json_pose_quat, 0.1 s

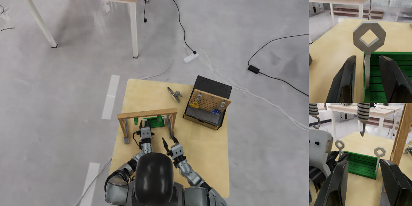R 261 -47 120, 86 50 -6, 51 -86 0, 37. L 365 77 36, 98 16 -10, 16 -99 0, 28. Camera 9 22 1073, 42 1 -91, 7 -100 2
{"right": {"position": [0.261, -0.047, 0.120], "rotation": [0.178, -0.703, -0.192, -0.661], "gripper": 0.037}, "left": {"position": [0.365, 0.077, 0.036], "rotation": [0.053, -0.740, -0.062, -0.668], "gripper": 0.028}}

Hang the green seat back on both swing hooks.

{"right": {"rotation": [0.178, -0.702, -0.192, -0.662], "gripper": 0.036}, "left": {"position": [0.372, 0.080, 0.037], "rotation": [0.054, -0.738, -0.065, -0.669]}}
